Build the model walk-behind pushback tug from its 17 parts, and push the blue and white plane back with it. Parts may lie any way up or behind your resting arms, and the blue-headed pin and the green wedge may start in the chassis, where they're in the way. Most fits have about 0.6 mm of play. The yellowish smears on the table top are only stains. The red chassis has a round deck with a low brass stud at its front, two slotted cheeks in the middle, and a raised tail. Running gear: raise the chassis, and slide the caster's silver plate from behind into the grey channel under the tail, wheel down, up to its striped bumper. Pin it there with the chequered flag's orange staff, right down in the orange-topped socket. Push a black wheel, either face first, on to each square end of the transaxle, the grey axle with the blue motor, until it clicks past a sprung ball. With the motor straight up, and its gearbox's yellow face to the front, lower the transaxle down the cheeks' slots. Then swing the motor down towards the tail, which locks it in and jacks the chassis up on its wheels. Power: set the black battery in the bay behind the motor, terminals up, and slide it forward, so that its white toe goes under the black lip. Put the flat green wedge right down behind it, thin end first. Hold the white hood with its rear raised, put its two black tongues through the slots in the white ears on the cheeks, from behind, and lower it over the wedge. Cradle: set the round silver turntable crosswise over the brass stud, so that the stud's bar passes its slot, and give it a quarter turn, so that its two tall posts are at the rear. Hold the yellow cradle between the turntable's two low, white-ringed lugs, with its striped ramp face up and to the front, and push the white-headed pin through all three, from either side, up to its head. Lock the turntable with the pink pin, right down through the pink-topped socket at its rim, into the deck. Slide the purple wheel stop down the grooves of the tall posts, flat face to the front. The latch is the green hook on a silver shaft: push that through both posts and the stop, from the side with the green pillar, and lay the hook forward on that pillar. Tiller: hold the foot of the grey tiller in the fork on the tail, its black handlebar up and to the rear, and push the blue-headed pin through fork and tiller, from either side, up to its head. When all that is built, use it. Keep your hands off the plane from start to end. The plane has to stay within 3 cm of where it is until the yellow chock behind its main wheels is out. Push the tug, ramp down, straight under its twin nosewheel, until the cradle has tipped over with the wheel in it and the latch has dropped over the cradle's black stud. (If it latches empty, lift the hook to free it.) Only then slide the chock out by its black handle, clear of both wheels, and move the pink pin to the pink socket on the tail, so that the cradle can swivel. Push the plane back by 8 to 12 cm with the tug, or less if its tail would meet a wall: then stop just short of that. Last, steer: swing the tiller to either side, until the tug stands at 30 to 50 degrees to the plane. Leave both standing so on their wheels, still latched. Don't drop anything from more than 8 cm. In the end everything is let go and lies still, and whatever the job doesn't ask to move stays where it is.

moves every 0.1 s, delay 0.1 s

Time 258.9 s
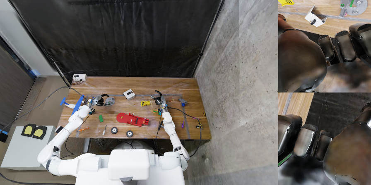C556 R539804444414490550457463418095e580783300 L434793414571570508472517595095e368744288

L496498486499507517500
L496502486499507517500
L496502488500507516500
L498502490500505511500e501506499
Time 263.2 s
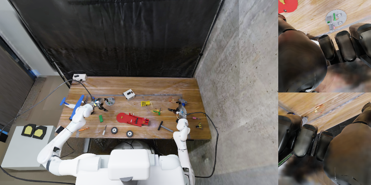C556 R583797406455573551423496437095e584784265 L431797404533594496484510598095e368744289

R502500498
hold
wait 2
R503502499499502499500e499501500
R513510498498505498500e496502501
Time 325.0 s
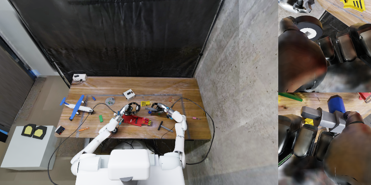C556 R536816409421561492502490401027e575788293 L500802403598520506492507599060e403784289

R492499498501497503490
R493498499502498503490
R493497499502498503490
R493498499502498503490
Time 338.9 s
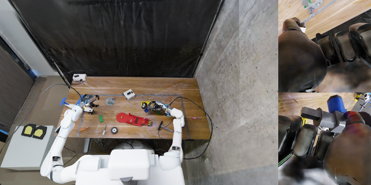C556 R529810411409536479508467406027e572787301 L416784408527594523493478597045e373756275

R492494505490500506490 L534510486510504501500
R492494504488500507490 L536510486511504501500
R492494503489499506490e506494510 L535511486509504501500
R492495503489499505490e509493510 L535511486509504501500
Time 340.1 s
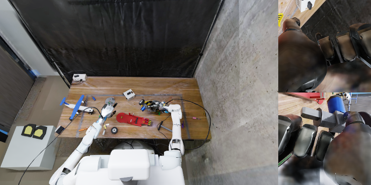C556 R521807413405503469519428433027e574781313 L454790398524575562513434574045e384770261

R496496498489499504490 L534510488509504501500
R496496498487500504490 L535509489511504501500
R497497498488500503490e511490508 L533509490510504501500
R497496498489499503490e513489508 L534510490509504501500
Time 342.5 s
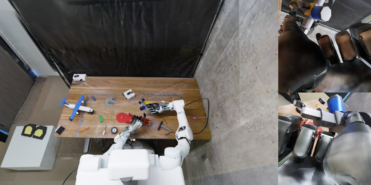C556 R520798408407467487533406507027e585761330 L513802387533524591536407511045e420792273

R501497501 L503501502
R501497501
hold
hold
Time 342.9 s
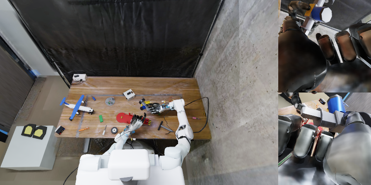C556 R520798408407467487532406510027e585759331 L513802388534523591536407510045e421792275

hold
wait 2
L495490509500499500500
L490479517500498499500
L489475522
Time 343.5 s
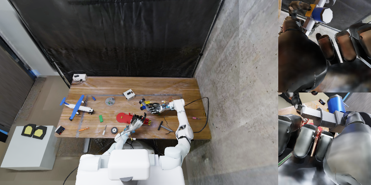C556 R520798408407466487533406510027e585759331 L513800389534524591535407511045e420792275

L492480523501498500500
L497491518
L500496514
L501501510
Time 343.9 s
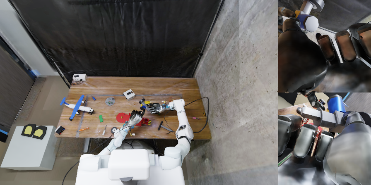C556 R520798408407466487533406510027e585759331 L511795397532523592535407511045e419791279

L501500506
L501501505
L502501506
L502502507
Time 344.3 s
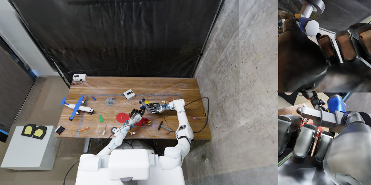C556 R520798408407466487533406510027e585759331 L511795399532523592535407511045e420791281

L502501507
L501501504
hold
hold
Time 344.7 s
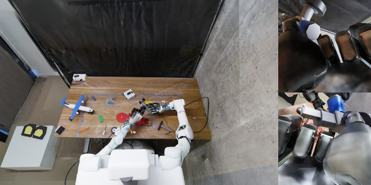C556 R520798408407466487533406510027e585759331 L512795401532523592535407511045e421791283

hold
L500500500501500500460
L500500500501500500460
L500500501500500500473
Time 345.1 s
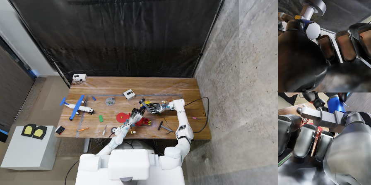C556 R520798408407466487533406510027e585759331 L512795401532522592535407510030e422791283

L500500501500500500473
L499500501500500500473
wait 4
R499500500500500500530
R499500500500500500530
R500500500500500500523
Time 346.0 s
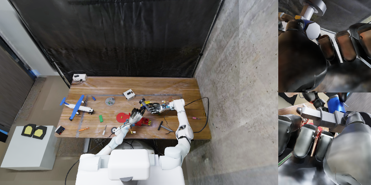C556 R520797408407466488533406510038e586759331 L512796401532523592535407511030e422791284

R500503499 L501497499
R500503499 L501497499
R500503499 L501497499
R500502499 L501498500
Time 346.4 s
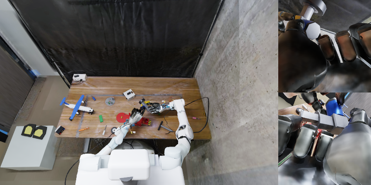C556 R520797408407466487533406510051e586759331 L512796401532523592535407511030e422791284

hold
hold
L485497502498499499490
L471494503495498499490
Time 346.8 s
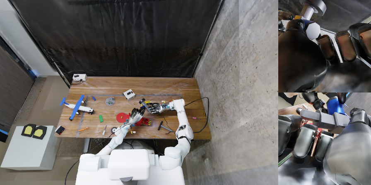C556 R520797408407466487533406510051e586759331 L512795401533523592534407511030e421791283

L461494505494497500490
L475496502497499500490
Re506494500 L475496502496499500490
Re507493500 L470496503494499499490
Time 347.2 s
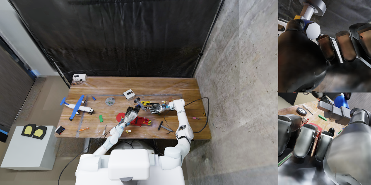C556 R520797408407466488533406510051e586759331 L500793403530528591533407518029e413789280

R503502501 L461493505495498499490
L475496503497499500490
L475497502497499500490
L470496502495499499490
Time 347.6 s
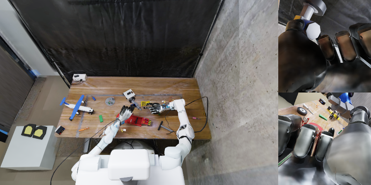C556 R520798408407466487533406510051e587758332 L489791404530534589530408524029e405786277

L461494505494498500490
Re507493500 L475495503496499501490
Re507493500 L476495503497499500490
R503502500 L470496503495499499490
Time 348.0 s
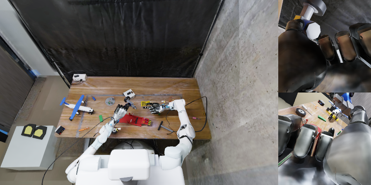C556 R520797408407466487533406510051e588757332 L478789405529539587529409531029e397782275

L461494505494498500490
R499498500 L475495503497498501490
L476495502497499501490
L470496502495499499490
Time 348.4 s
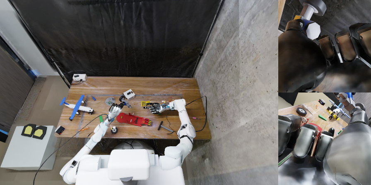C556 R520797408407466488533406510051e588756332 L467787406528544585527411538029e391778273

L460493506494498500490
L474496503497498501490
Re505494500 L475495503497499501490
Re506493500 L470496502495499499490
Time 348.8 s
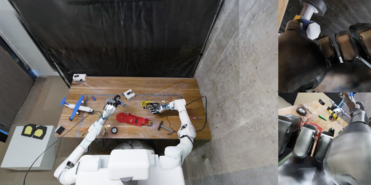C556 R520797408407466488533406510051e589756332 L456786407527549583524414544029e385772271

R502502500 L463493505495498500490
L475495503497499501490
L480497502497499501490
L481498502497499500490
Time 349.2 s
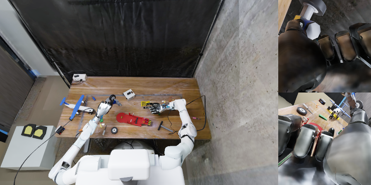C556 R520798408407466487533406510051e590754332 L445784408526554580523416549029e380767269

L481497503497499500490
L484498502
L486498502498499500490
Re505495500 L488499501
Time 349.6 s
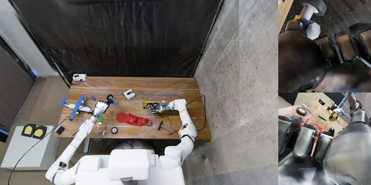C556 R520798408407466487533406510051e590754332 L439782408526556579521417552029e378764269

Re505494500 L490499501498500501490
R501502499 L491499501
L490499502499500500490
L490499502
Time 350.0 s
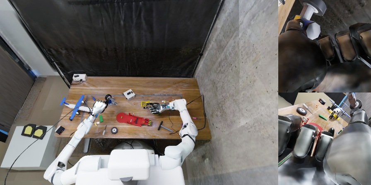C556 R520798408407466488533406510051e591753333 L436782408526558577521419554029e376762268

L494500501
L497499501
hold
hold
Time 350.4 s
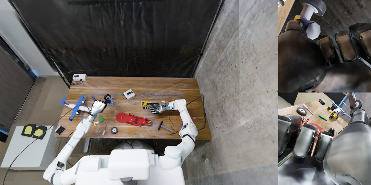C556 R520798408407466488533406510051e591753333 L434782409526558577521419554029e376761268

hold
hold
R503501499
R506501498
R512503495
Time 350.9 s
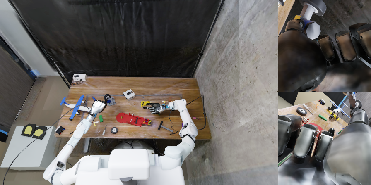C556 R521798408407466487533406510051e591752332 L434782409526558577521419554029e376761268

R515506493
R516508487502499498500
R515509482505497497500
R500505483510494495500
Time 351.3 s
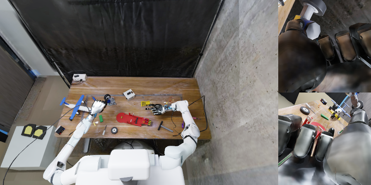C556 R526799405407467485532405507051e594752330 L434782409526558577521419554029e376761268

R485501485514493493500
R475498487516491493500
R475500486515491493500
R475503486515491493500
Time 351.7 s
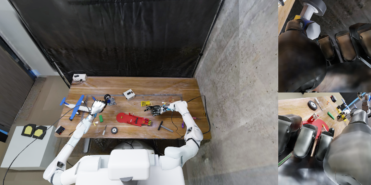C556 R520799400406481470523403491051e598753325 L434782409526558577521419554029e376761268

R475503486516491493500
R475505486515492493500
R475505486515492493500
R474505486515491493500
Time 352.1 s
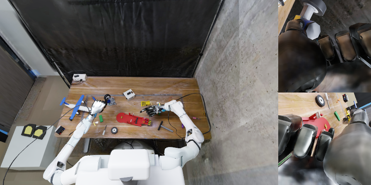C556 R510801395410498457516406471051e600754322 L434782409526558577521419554029e376761268

R474506487516491493500
R474507486516491493500
R474508485515491493500
R474508486515491493500
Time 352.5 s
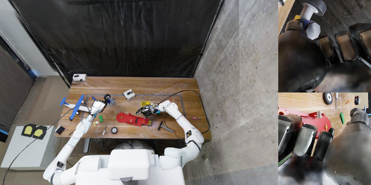C556 R501803391416518449511413451051e600755321 L434782409526558577521419554029e376761268

R473508486515491493500
R473508486515491493500
R472507486515490493500e492509502
R472508486516490493500e491510502
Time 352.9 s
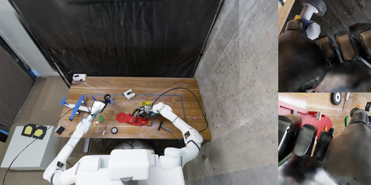C556 R491807386425538446509425434052e599756321 L434782409526558577521419554029e376761268

R471508485515491493500
R472510484514491493500
R472509486515491493500
R472509486516491493500
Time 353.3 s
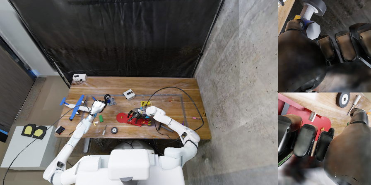C556 R481810381437557448511440420052e595759323 L434782409526558577521419554029e376761268

R472510485515490493500
R472511485515490493500
R472511486515491493500
R472512485515491493500e482509508
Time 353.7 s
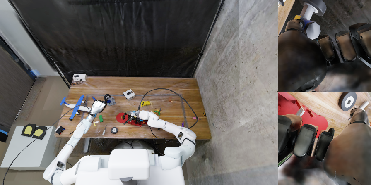C556 R472815377449574456516459410052e590761326 L434782409526558577521419554029e376761268

R471513485515490493500e480509508
R471514484515490493500
R471515484515490493500
R473515485514491494500
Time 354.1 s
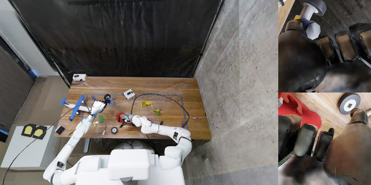C556 R462820372462587470525478406052e583764329 L434782409526558577521419554029e376761268

R477515487512493494500
R483514491510494495500
R486511493507495496500
R490509495506497497500
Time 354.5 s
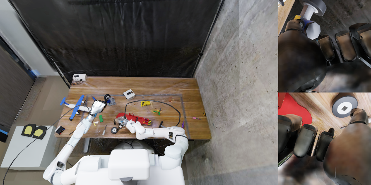C556 R454825368470594481533491406052e576765332 L434782409526558577521419554029e376761268

R491507497505497497500
R493507496504497498500
R494506498504498498500
R495506498503499498500
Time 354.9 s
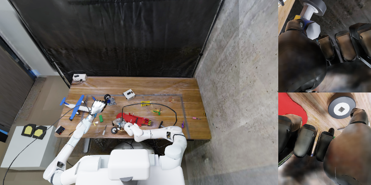C556 R450828366474596487536497407052e572766334 L434782409526558577521419554029e376761268

R494506498503498498500
R495505499503498499500
R497503500
hold
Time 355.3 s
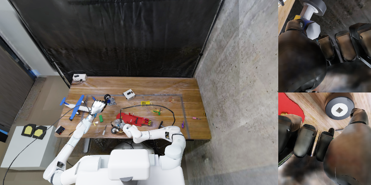C556 R449830365476596490538500408052e570766334 L434782409526558577521419554029e376761268

hold
hold
R504509503501501499524
R507515504501501499524
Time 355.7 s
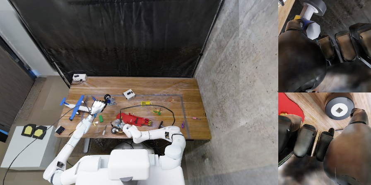C556 R449830366476597490538500408057e570766334 L434782409526558577521419554029e376761268

R509518502500500499513
R507512501
R503510500
R499510499
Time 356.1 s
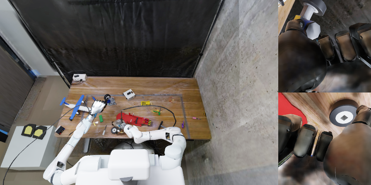C556 R451835367476597491538501408075e571767333 L434782409526558577521419554029e376761268

R499511498
R499508498
R499507498
R498508497
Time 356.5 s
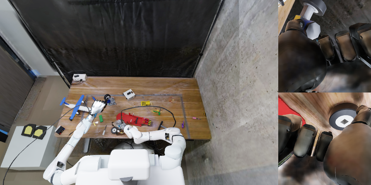C556 R450838367477597492538501407075e570768332 L434782409526558577521419554029e376761268

R499509497
R499509497
R499505498
R499503498
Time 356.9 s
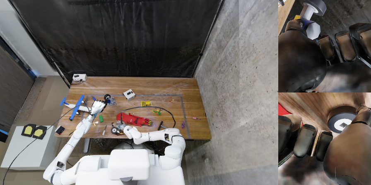C556 R450840367477597491538501407075e569769331 L434782409526558577521419554029e376761268

hold
hold
R501501499499501500460
R501501499499501500460
